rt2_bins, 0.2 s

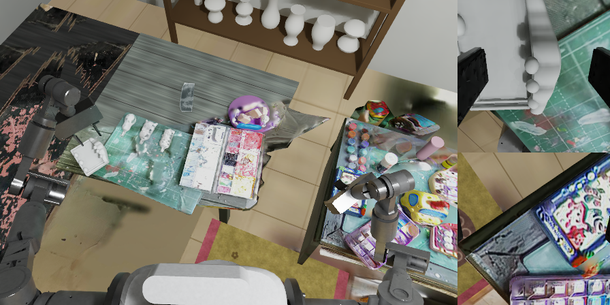R 411 -441 202, 28 0 -96, 59 -79 18, 94. L 598 496 248, 1 0 -100, 62 -79 1, 65. Camera 7 -42 1314, 46 1 -89, 3 -100 1

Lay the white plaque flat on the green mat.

0 128 128 128 128 128 128 0 124 124 120 128 128 128 76
